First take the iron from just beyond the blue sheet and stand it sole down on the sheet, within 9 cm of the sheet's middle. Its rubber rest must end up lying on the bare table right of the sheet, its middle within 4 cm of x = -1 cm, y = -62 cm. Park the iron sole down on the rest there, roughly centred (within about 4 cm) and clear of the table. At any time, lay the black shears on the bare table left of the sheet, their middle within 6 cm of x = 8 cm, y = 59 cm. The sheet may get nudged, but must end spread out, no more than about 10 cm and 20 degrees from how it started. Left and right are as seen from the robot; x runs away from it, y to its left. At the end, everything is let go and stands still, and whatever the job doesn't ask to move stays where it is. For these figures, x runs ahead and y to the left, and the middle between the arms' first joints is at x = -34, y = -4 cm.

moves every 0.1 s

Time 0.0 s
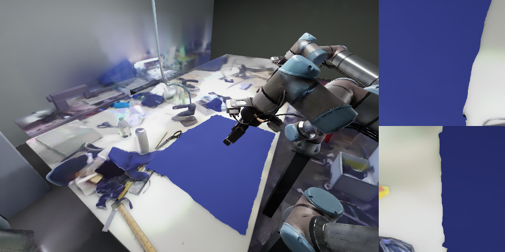C535 R641595519462589523443497418088 L538594364460589523447498415087

R489503501499504502500
R477506501498507504500
R455512502497515508500
R437518504495521511500
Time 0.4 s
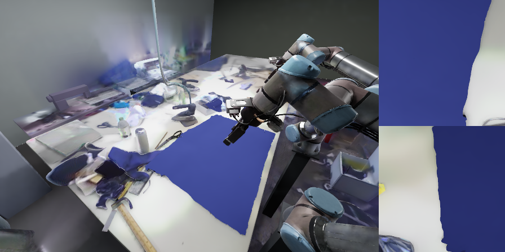C535 R636596519460588525438494421088 L538594364460589523447498415087

R420522504494526514500
R409525504493530516500
R401527504492532517494
R398528503492533518494
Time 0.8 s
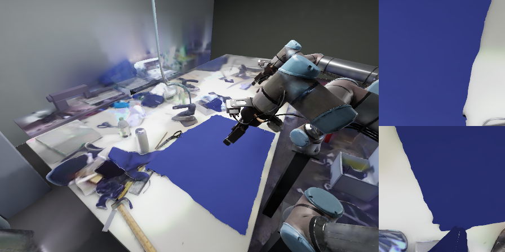C535 R616602520456585530423482439088 L538594364460589523447498415087

R396528503492534518491
R395529503492534518490
R395529503492534518494
R394528504492534519495
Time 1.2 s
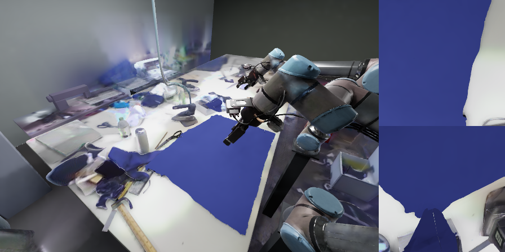C535 R591609521454581537413467464079 L538594364460589523447498415087

R394528504492534519500
R395528504492534519500
R395528504492534518500
R395528504492534518500
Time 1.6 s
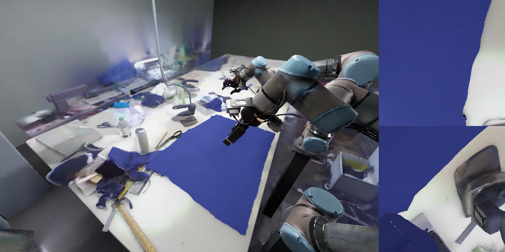C535 R566615523454576545413452492077 L538594364460589523447498415087

R395528504492535518494
R395529504493535518494
R395529504493535518492
R396529503493534518490
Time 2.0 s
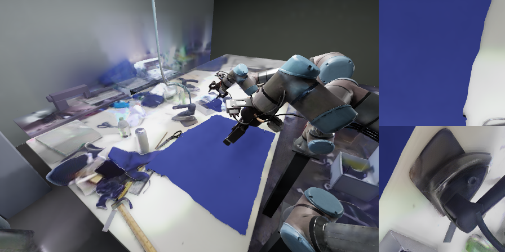C535 R541622524457573553422440520071 L538594364460589523447498415087

R396530504493533518495
R397532505493532518500
R399536510493533518500
R402540515492533518500
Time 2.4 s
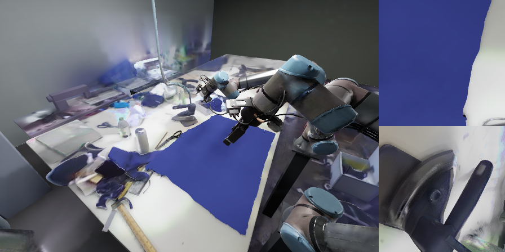C535 R517629525462571560441432543067 L538594364460589523447498415087

R413543521492534518500
R423545526492533517500
R439548532493533517494
R451549537493533517494
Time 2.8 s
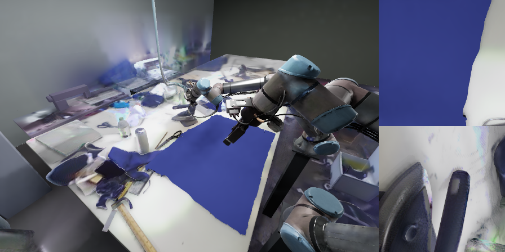C535 R497639531469570565466429561067 L538594364460589523447498415087

R466545536494528514494
R476540533495523512490
R486529525497515508500
R493519517498509505500
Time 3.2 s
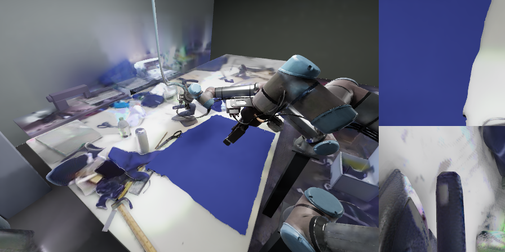C535 R490648538475570567486429569059 L538594364460589523447498415087

R496511510499505502500
R499506506
R499504503
R500503502
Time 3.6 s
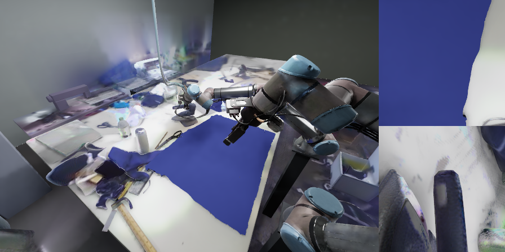C535 R490650540476570567490429570057 L538594364460589523447498415087

R500502501
hold
hold
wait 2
R504504508500501498507
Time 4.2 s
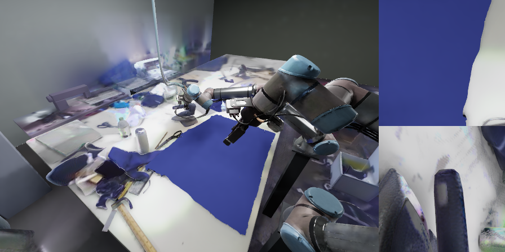C535 R490651540477570567490429570057 L538594364460589523447498415087

R508508517501502495507
R511513525501503492509
R512518531502503490509
R509520531501502492500
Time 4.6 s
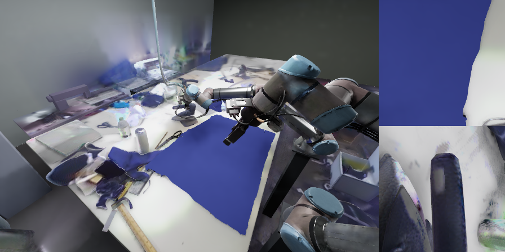C535 R492654545482571569487429570065 L538594364460589523447498415087

R506522530501502494500
R502522527501501497500
R499523525
R498521523500500499487
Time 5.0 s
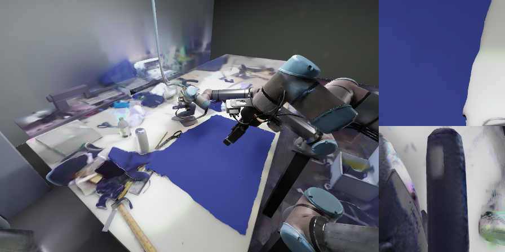C535 R493659552486571569485429569066 L538594364460589523447498415087

R497520521500500500487
R497515515500500500460
R498510510500500500460
R498505505500500500460
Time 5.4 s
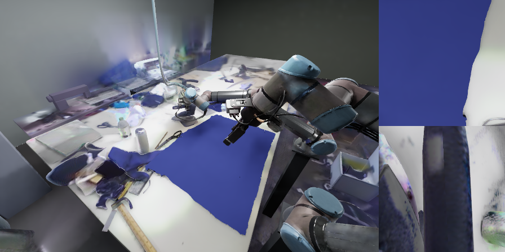C535 R492663556486571569485429569046 L538594364460589523447498415087

R499502502500500500460
R499501501500500500461
R500500500500500500474
R500500500500500500477
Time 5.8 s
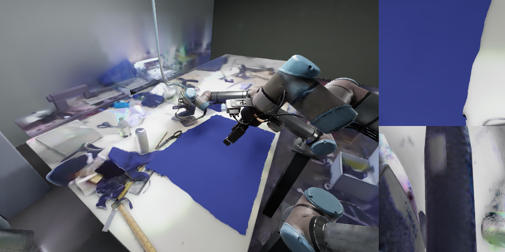C535 R492663557486571569485429569024 L538594364460589523447498415087

R500500500500500500477
R500500500500500500477
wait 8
R500491500
R500482500
R504471492500495500490
R508461485500491501490
R519459465501486501490
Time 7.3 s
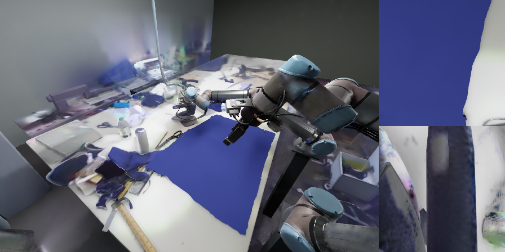C535 R493661555485572568482430569024 L538594364460589523447498415087

R529461448501483502490
R540472431501480501490
R547481418501478501490
R552485411501477501490
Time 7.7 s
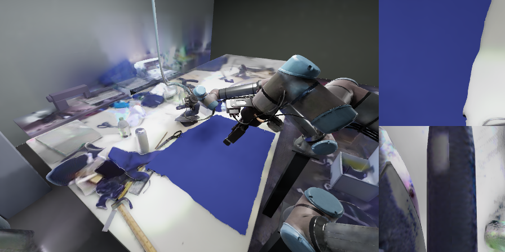C535 R501655541474572565471430566024 L538594364460589523447498415087

R554489407501476501490
R555490405501475501490
R556491404501475502490
R556491404501474502490
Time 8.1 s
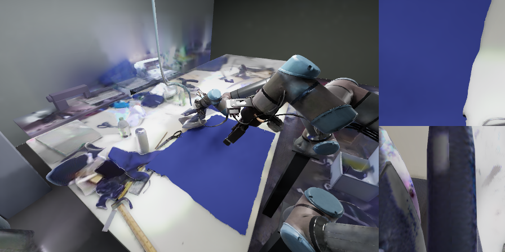C535 R515654519462572559459430558024 L538594364460589523447498415087

R556492404501474502490
R556492404501474501490
R556493404501474501490
R556493404501474501490
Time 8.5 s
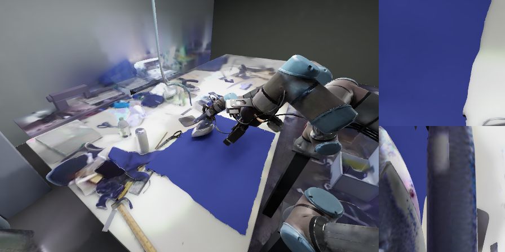C535 R528654496450572549447430548024 L538594364460589523447498415087

R556493404501474501490
R555494406501476501490
R555495407501478501490
R549500417501479501490
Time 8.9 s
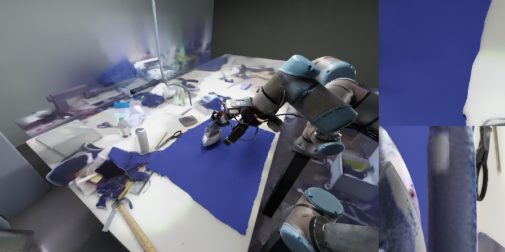C535 R542654474442572538438430536024 L538594364460589523447498415087

R543505426501481501490
R532512446500486502490
R522518462500490502490
R513519477500494502490
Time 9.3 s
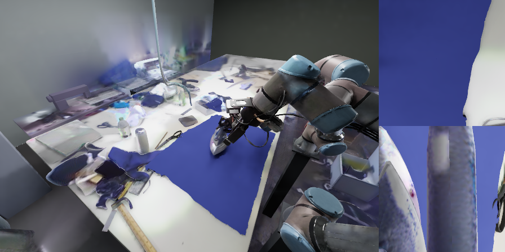C535 R550658460437572531434430528024 L538594364460589523447498415087

R507518487500497502490
R503516493
R501512496
R500508497
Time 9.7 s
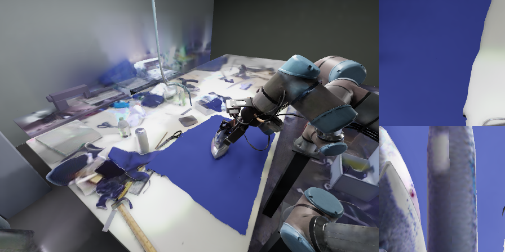C535 R552663458436571530434430527024 L538594364460589523447498415087

R500506498
R499503498
hold
hold
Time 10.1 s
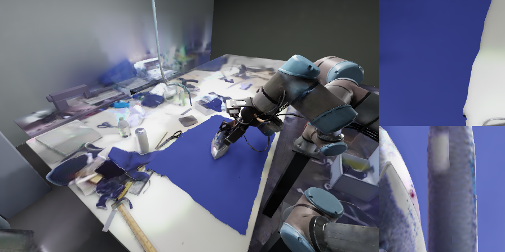C535 R552664458436571530434430527024 L538594364460589523447498415087

hold
hold
hold
hold
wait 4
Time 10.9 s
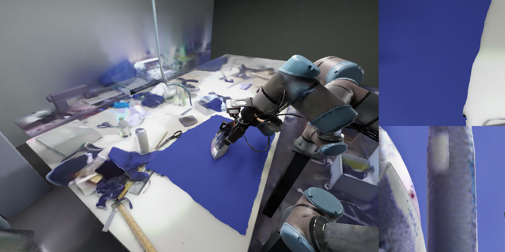C535 R552664457436571530435429527024 L538594364460589523447498415087

R501498500500500500540 L496504510501499499500
R501498500500500500540 L492508520502497498500
R502497500500500500540 L484515541503494496492
R502497500500500500540 L478522558505492494492
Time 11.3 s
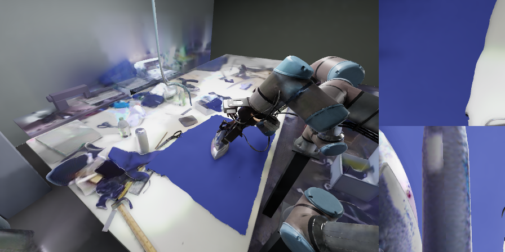C535 R552663457435570530435429527039 L536596368461589523449500414087

R509493496500500499534 L472527573506490492487
R516488493500500499520 L467530583507488492487
R524479491500500499506 L465533589508488491484
R530471491 L464534593508487491489
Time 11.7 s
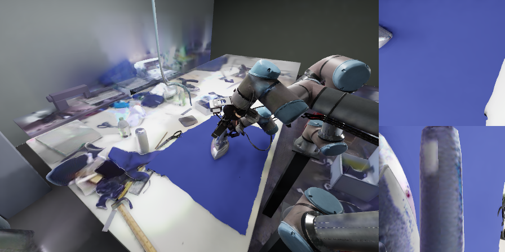C535 R555659456435570530435428527066 L529603387465590525457508410075

R534464504498502497500 L463535594508487490485
R535459518497505495500 L463535595508487490489
R533456540494508493489 L463536595508487490485
R531453558492511491489 L463536595508487490489
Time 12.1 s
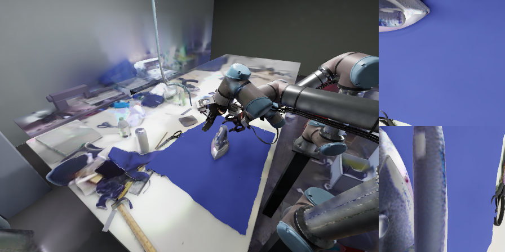C535 R562649459438572530434431530067 L520611409469591527468517407064

R518460574490513490482 L463536595508487491485
R506466586489514490482 L463536595508487491489
R488480591489514490486 L463536596508486491485
R475492593490514490488 L463536596509486490489
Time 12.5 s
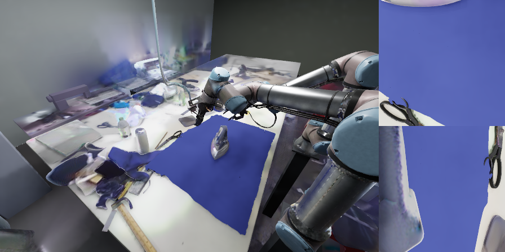C535 R564639478447579530433439543049 L510620432473592530480525405052

R463502593490513490488 L463536596509486490485
R456511592490513490489 L463536596509487490489
R451516591490513491488 L463536595508487490485
R448519590490513491489 L463536595508487490488
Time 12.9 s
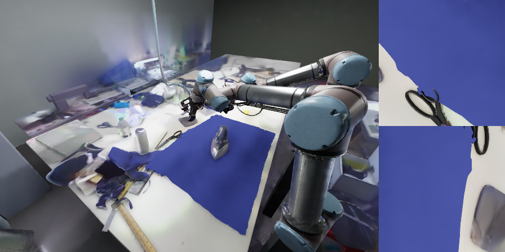C535 R553640500456585529435448554038 L501628454477591534493533406041

R447521590489513491488 L463537595508487490485
R447522589489513490489 L463538595508487490489
R448528588489513490487 L465541594508487490485
R449533586489514490488 L467544593508486490488
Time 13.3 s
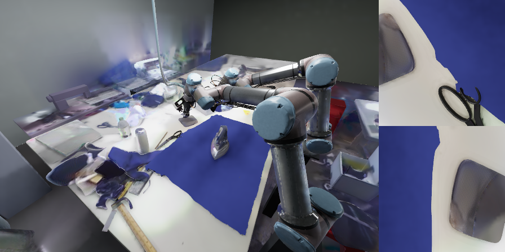C535 R540643521466590526438457565027 L492637477481591537507539408030

R453540579490513490488 L472547587508487491486
R458545572490513491489 L476549582508487491489
R464551562491512491490 L480550574507488492487
R468555555491511492491 L484550567507489492491
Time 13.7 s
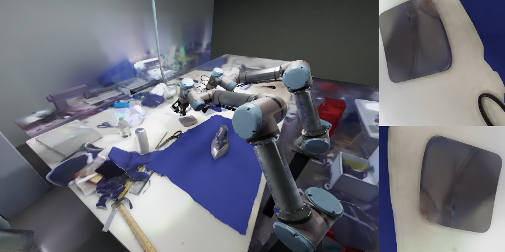C535 R529652539475594522442467575016 L485649497483589541519544412019

R473559548492510492491 L487551562506490492489
R476563543492510492491 L489552558506490493491
R478566539492510493491 L492554555506491493490
R480568536492510493492 L494555553506491493492
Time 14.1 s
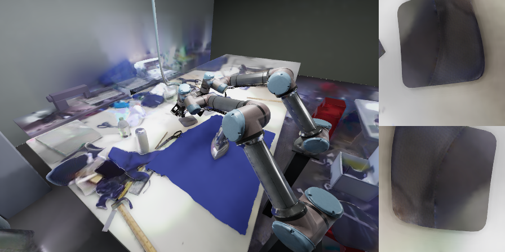C535 R522665549482597518447475581007 L482661511485588544529547417011

R484562530493508494493 L495557551506491493489
R487555525494507494494 L496558550506491493492
R492541517495505496500 L497552543505492494492
R496529511497503497500 L498545537505493495494
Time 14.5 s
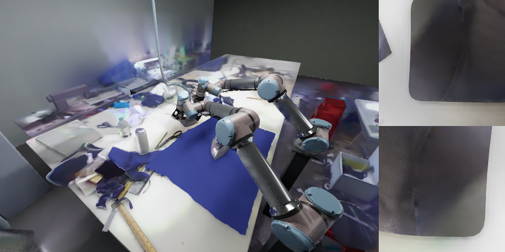C535 R518677556487598515451480585001 L481674523486587548538549422002

R499519506498502498500 L499532526503495496495
R501513503 L500520517502497498500
R501510501 L500511509
R502508501 L501506505
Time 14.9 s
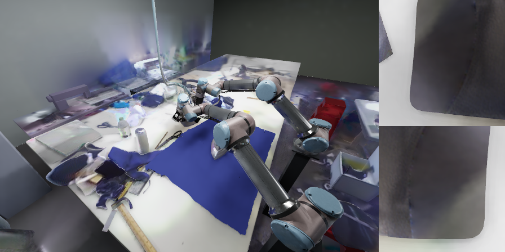C535 R517679557487598514452481586001 L481680527487586549542550424000

R502507500 L501503503
R502505500 L500502502
R501503500
hold
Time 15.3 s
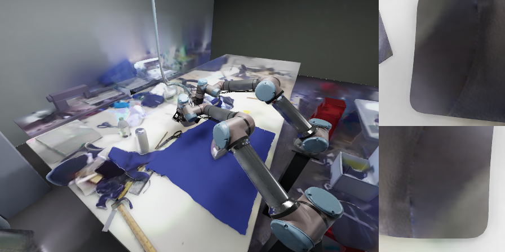C535 R518681557488598514452482586001 L481680528487586549542550424000

hold
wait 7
R500507501 L497508500499501499500
R501516502500502500500 L495517501497502498500
R501522502 L494522502497502498500
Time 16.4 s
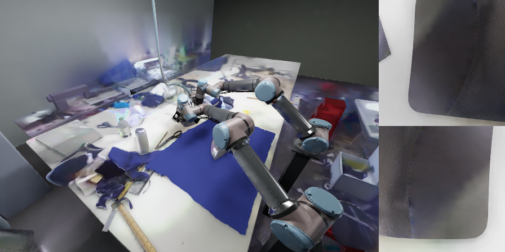C535 R517682557488598514452482586001 L480682528487587548541549423000

R502527502 L494525502497502498500
R502528502 L496525502
R502526501 L497523501
R502522501 L498519501
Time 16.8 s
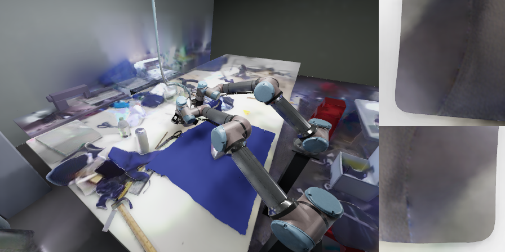C535 R518687557488598514453482587001 L479688528489588547541547422000

R502518500 L499515501
R502515500 L499511501
R502512500 L500508501
R501510500 L500506501
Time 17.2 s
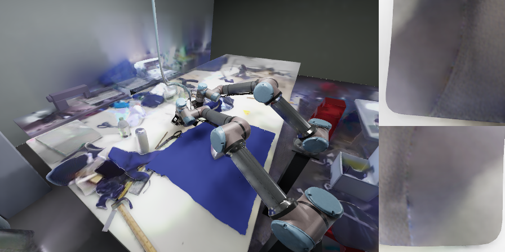C535 R518690557488598514454482587001 L479691529489588546541546422000

R501509500 L500505500
R501508500 L500505500
R501508500 L500505500
R501507500 L500505500
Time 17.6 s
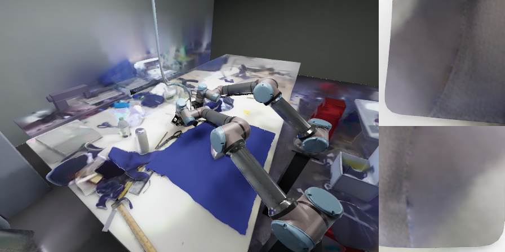C535 R518691557488598514454482587001 L479691529489588547541547422000

R502506500 L500504500
R502506500 L500503500
R502505500 L500503500
R501504500 L500502500
R501504500 L500502500
R501504500 L500502500
R501504500 L501502500
R501501499 L501500500
R501498499 L501498500
R499498497 L503498502
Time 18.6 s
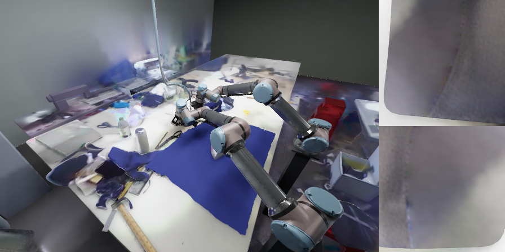C535 R518692557488598514454482587001 L479692529489588547541547422000

R497498496 L505498503
R495498495 L507498504
R492498494 L508498506
R492498494 L508498506
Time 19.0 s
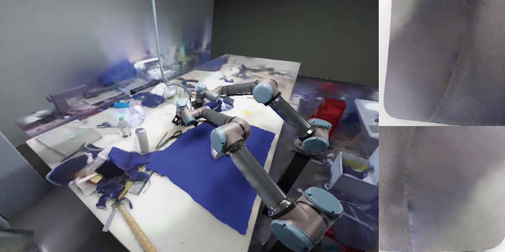C535 R517691557489598514454483587000 L480692529489588547541547422000

R493499494 L507498505
R493499495 L508498506
R494500495 L507498505
R495499496 L505497504
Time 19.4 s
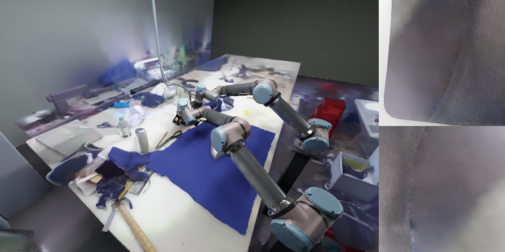C535 R516691556489598514454483587001 L481692530489588546541546422000

R496498496 L505496503
R496493496 L504491503
R496488496 L504486503
R496480496 L504478503
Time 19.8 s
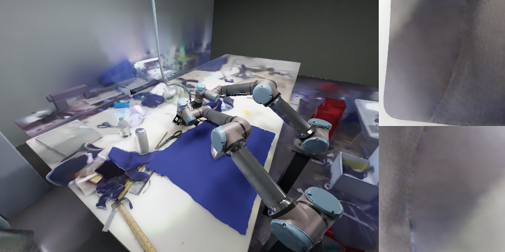C535 R516691556489598514454483587001 L481691530489588546541546421000

R497473496 L504471504
R496468497 L504467504
R496467497 L504467504
R496474497 L504474504
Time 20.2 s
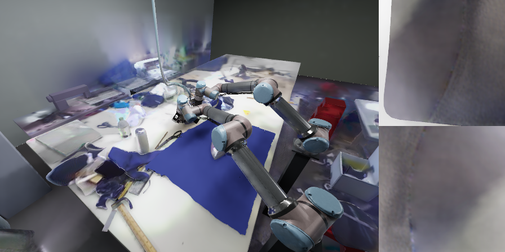C535 R516685556489598514454483587001 L481685530489588546541546421000

R497481496 L504481504
R497487496 L504486504
R497491496 L504490504
R497493496 L504492504
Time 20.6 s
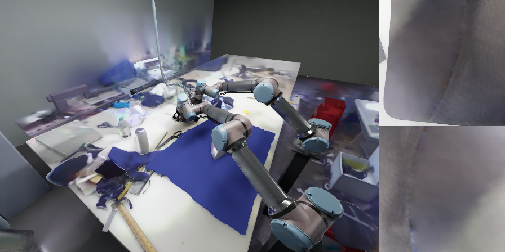C535 R516682556489598514454483587001 L481683530489588546541546421000

R496494497 L504493504
R496495497 L504494504
R496495497 L504494504
R496495496 L504494504
R497496496 L504494504
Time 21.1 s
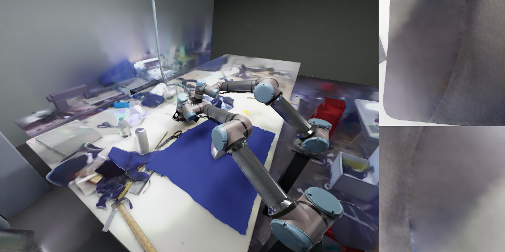C535 R516682556489598514454483587001 L481683530489588546541546421000

R497497496 L504494504
R497497496 L504494504
R501493492 L508490501
R506489489 L513486498
R514481482500501501500 L522479491
R522474476 L529474486501502500500
R529467471500502501500 L536467481
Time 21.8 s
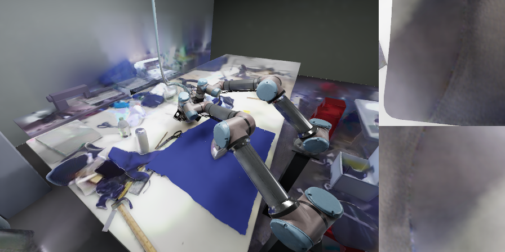C535 R519679553489598514455483587001 L485679528489588546541546421000

R534463467 L541463477501503500500
R539461465500502501500 L546461476501503500500
R542461465 L549461476501503500500
R546463467500502501500 L552463478501503500500
